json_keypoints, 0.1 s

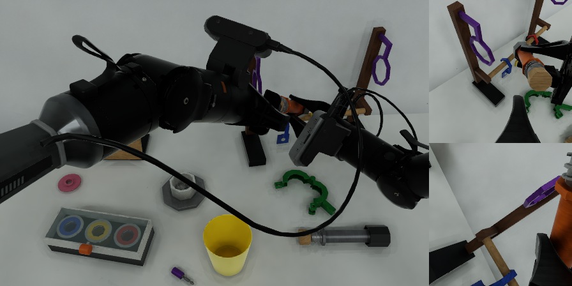R 500 -95 164, 82 58 -3, 37 -49 79, 22. L 410 -20 249, 63 -49 -61, -62 -78 -1, 50. Camera 10 33 579, 70 2 -71, -1 -100 -4
{"right": {"points": [402.4, -163.7, 166.6, 492.7, -84.4, 147.0, 508.1, -104.7, 180.1]}, "left": {"points": [335.1, 38.9, 322.1, 388.5, -47.2, 248.8, 432.2, 7.7, 249.8]}}

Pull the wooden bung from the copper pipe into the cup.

{"right": {"points": [402.4, -163.7, 166.6, 496.7, -89.7, 155.6, 504.1, -99.4, 171.5]}, "left": {"points": [348.7, 26.5, 310.8, 402.4, -59.7, 238.0, 445.5, -4.8, 238.2]}}
